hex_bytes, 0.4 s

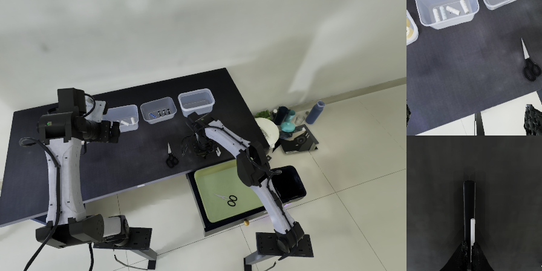R 24 946 511, 0 100 0, 95 0 31, 6. L -320 644 428, 1 86 51, 100 1 -5, 94. Camera 960, 2 84 55, 100 -2 0

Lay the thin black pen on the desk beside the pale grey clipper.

8008008008117F7806BB6800800800800800800000
